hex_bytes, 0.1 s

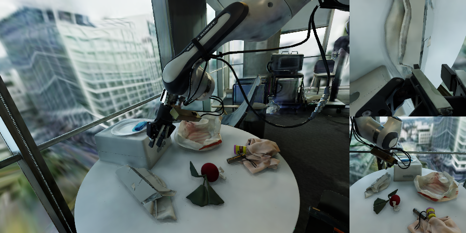R -115 291 510, -48 87 -12, -60 -43 -67, 36. Camera 489, -4 34 94, 99 12 0

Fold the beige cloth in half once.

7FD802804800800800970
